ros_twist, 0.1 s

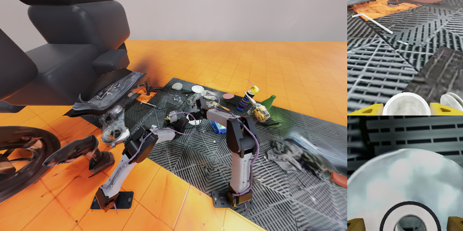R 528 -181 50, 54 14 -83, 24 -97 -1, 58. L 502 28 66, 87 43 -24, 44 -90 0, 32. Camera 1 0 700, 64 -1 -77, -1 -100 1

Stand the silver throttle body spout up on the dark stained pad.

right_twist: {linear: {x: -0.005, y: 0.021, z: -0.005}, angular: {x: 0.00, y: 0.01, z: 0.03}}
right_gripper: {position: 0.057}
left_twist: {linear: {x: -0.001, y: 0.000, z: 0.086}, angular: {x: -0.06, y: -0.21, z: 0.09}}
left_gripper: {position: 0.000}
